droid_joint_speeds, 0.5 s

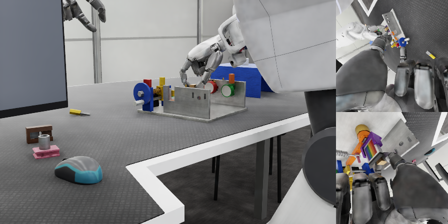R joints 118 -10 -64 114 -46 -48 -23, 354 10 86, -2 35 -94, -99 -11 -1, 14, tips -48 -86 193, -47 -107 193, -28 -79 94, -8 -80 88, 11 -86 81. L joints 156 -41 -97 90 -37 19 29, 413 305 264, -43 -50 -75, 87 0 -50, 31, tips -50 79 191, -49 120 192, -26 85 90, -5 87 85, 13 92 75. Camera -397 926 251, 67 -72 -20, -73 -68 0

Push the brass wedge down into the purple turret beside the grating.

[-0.01, 0.00, 0.00, 0.00, 0.00, 0.00, 0.00, 0.68, -0.009, 0.015, 0.006, -0.004, -0.013, 0.005, 0.000, 0.000, 0.000, 0.000, 0.000, 0.000, 0.000, 0.000, 0.000, 0.03, -0.04, 0.03, 0.00, -0.03, 0.04, -0.03, 0.26, -0.016, -0.036, 0.005, -0.018, 0.045, 0.005, 0.000, 0.000, 0.000, 0.000, 0.000, 0.000, 0.000, 0.000, 0.000]
